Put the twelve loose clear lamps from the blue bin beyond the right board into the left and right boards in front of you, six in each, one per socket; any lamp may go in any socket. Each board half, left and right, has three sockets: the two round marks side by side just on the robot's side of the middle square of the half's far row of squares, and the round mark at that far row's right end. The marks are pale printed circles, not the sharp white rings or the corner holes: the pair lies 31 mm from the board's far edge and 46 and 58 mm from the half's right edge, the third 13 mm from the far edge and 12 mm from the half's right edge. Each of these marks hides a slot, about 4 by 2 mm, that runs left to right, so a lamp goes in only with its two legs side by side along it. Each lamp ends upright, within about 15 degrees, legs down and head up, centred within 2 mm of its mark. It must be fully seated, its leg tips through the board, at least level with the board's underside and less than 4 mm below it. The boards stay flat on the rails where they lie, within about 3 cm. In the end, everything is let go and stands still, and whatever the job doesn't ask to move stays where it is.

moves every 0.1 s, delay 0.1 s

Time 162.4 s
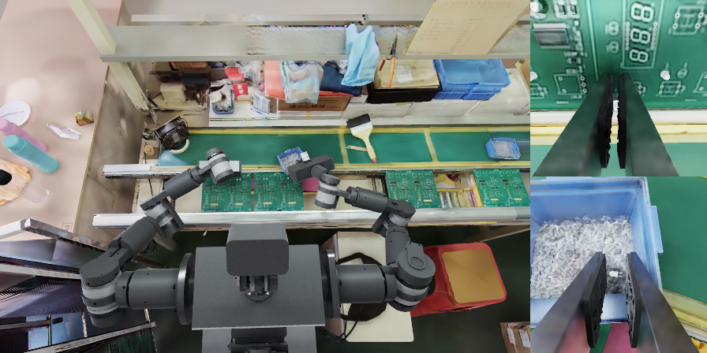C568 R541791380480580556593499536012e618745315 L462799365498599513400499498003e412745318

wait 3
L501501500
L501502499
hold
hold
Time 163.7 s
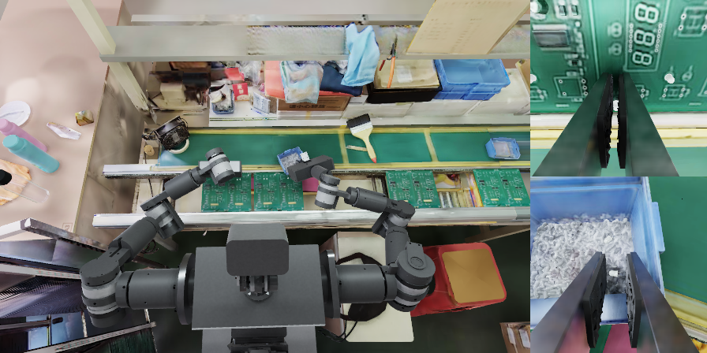C568 R541791380479580556593499536012e618746315 L462800365499599513400499498003e412746318

hold
hold
hold
L500501500
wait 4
L500500500500500500514
L500500500500500500508
hold
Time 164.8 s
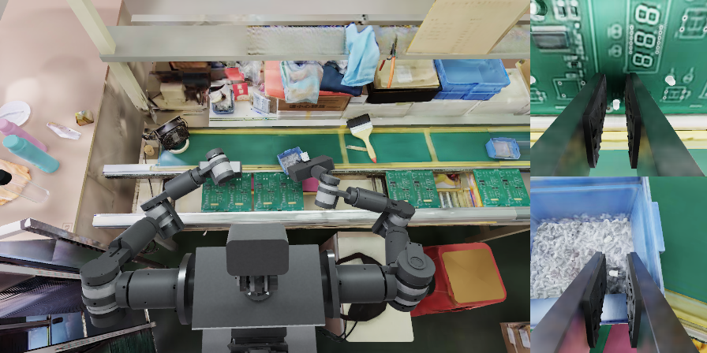C568 R541791380479580556593499536012e618746315 L462800365499599513400499498013e412746318

hold
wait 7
R499499499 L500498500
R499497499499500500500 L501497500
R498496499494499497500 L502495500
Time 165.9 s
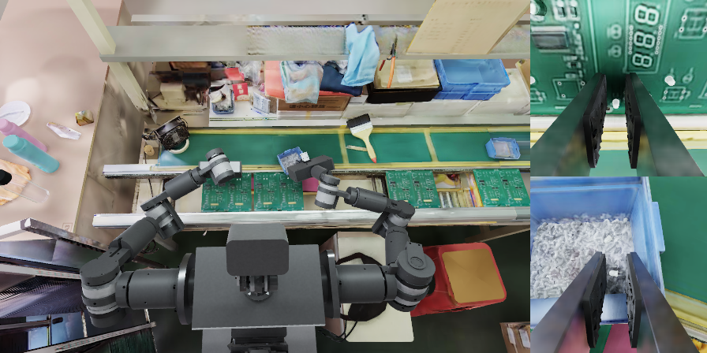C568 R540791380479581555593499536012e616745316 L462800365498599513400499498011e412746318

R498496500489498495500e479492513 L502493499
R497498502481497493500e466485520 L501491499499496498500
R496502502475496491500 L500490499498493495500
R496499502484498494500 L496488495494483489500
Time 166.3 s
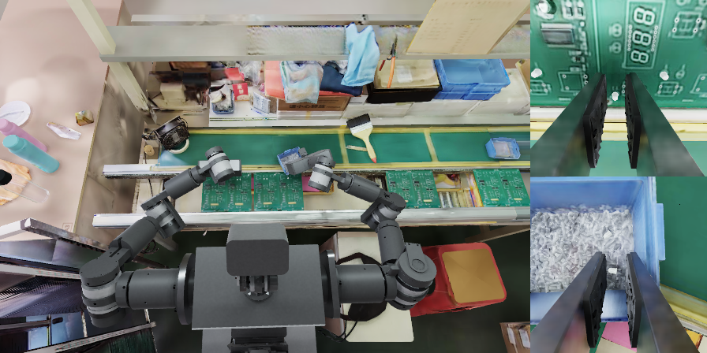C568 R540791381488594532591498540012e607740321 L463796365501599512400502493011e411746317

R497499500493500498500 L491488492491473483500
R499501500497499499500e486509498 L488488490487468481500
R500501501497499499500e485512497 L487488488484467480500e475514491
R500503499496500499500 L488488488481467481500e476511492
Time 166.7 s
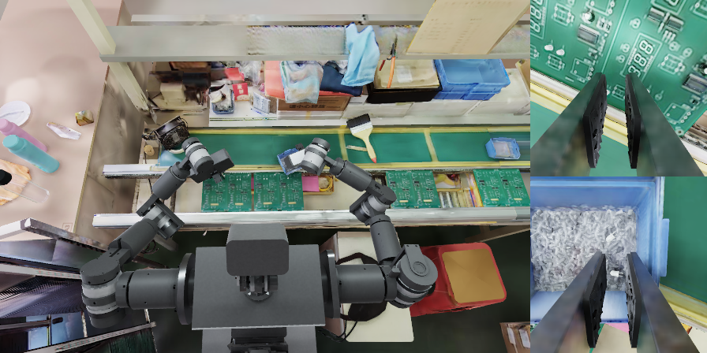C568 R540791381490597524591499541012e599737325 L459791361526597501418522448011e406751314

R499501500497500499500 L487488489478467482500
R500500501497499499500 L488488489476469484500
R501500502496499499500 L488488489476471485500
R501502501497500499500e488504499 L492494492481480489500
